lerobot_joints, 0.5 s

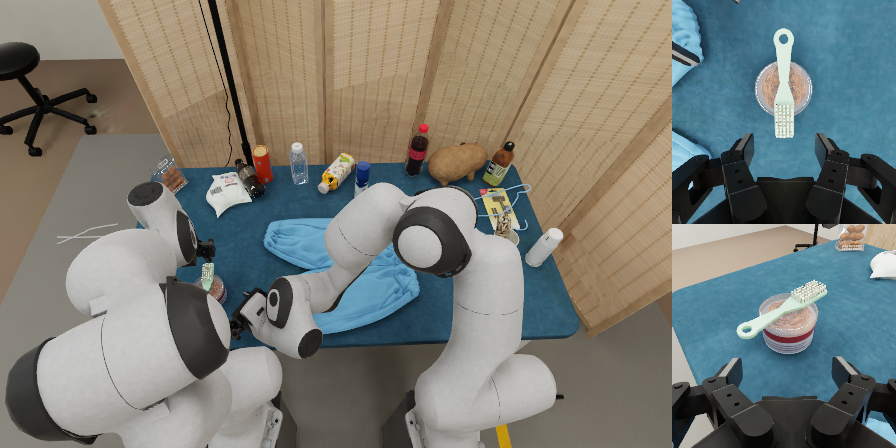R joints 10 37 52 -133 -156 139 92, 261 304 87, 47 69 -55, 83 -56 0, 85. L joints 17 -20 8 -160 2 145 151, 359 406 184, 10 1 -99, -12 99 0, 58. Camera -154 27 1102, 57 0 -82, 1 -100 1
{"right_j1.pos": 10.0, "right_j2.pos": 37.2, "right_j3.pos": 52.4, "right_j4.pos": -133.1, "right_j5.pos": -156.1, "right_j6.pos": 139.4, "right_j7.pos": 91.8, "right_grip.pos": 100, "left_j1.pos": 16.7, "left_j2.pos": -20.4, "left_j3.pos": 8.2, "left_j4.pos": -160.1, "left_j5.pos": 1.8, "left_j6.pos": 145.5, "left_j7.pos": 151.2, "left_grip.pos": 68}

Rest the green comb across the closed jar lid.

{"right_j1.pos": 10.0, "right_j2.pos": 37.2, "right_j3.pos": 52.4, "right_j4.pos": -133.1, "right_j5.pos": -156.1, "right_j6.pos": 139.4, "right_j7.pos": 91.8, "right_grip.pos": 100, "left_j1.pos": 16.8, "left_j2.pos": -21.1, "left_j3.pos": 8.2, "left_j4.pos": -160.3, "left_j5.pos": 1.9, "left_j6.pos": 145.2, "left_j7.pos": 151.2, "left_grip.pos": 68}
